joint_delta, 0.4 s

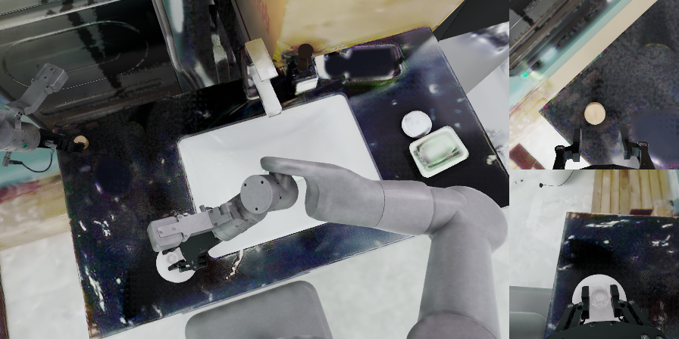R joints 51 36 -63 -116 38 47 41, 288 100 285, -9 76 -64, 99 12 0, 24. L joints -91 32 110 -45 -62 45 -45, 616 268 219, 25 -23 -94, -65 -76 1, 44. Camera 154 -17 1084, 30 -10 -95, -31 -95 0

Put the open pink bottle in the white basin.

R500575523514507456539485 L445589499374502541515501
